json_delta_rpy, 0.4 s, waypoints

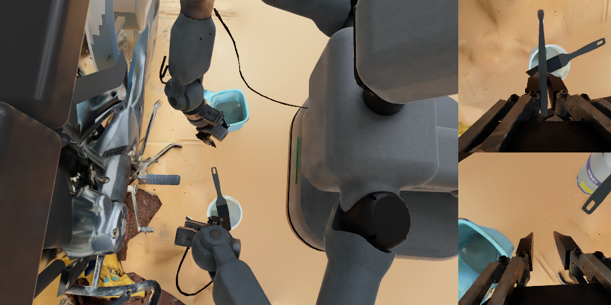R 311 -52 183, -27 22 -94, 50 86 5, 30. L 299 238 284, 5 -16 -99, -11 -98 16, 10. Camera 253 251 1383, 1 -22 -98, -100 -7 0

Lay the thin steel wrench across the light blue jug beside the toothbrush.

{"right": {"position": {"x": -6.1, "y": -68.0, "z": -0.7}, "rotation": {"roll": -11.8, "pitch": -14.6, "yaw": 22.5}, "grip": 0.22}, "left": {"position": {"x": 0.0, "y": -0.1, "z": 0.0}, "rotation": {"roll": 0.1, "pitch": -0.1, "yaw": 0.1}, "grip": 0.00}}
